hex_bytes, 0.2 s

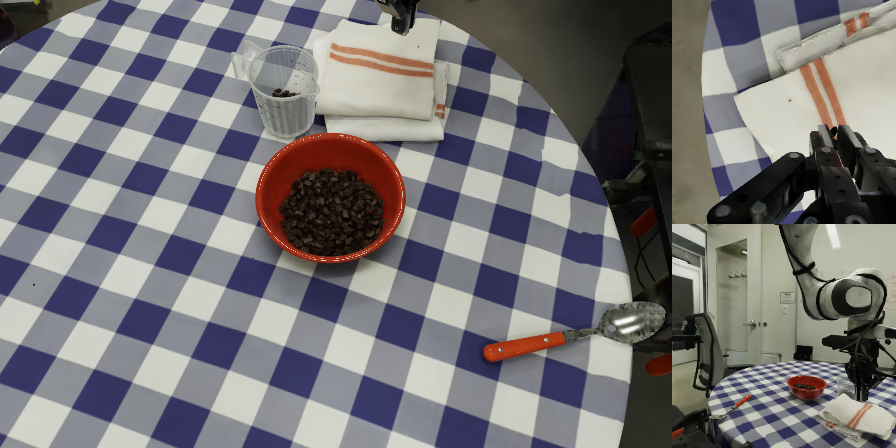R 80 472 521, 1 100 0, -53 1 -85, 7. Camera 564, 0 89 46, 100 0 0

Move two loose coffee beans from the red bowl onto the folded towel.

80E80C8EB800800800FFF
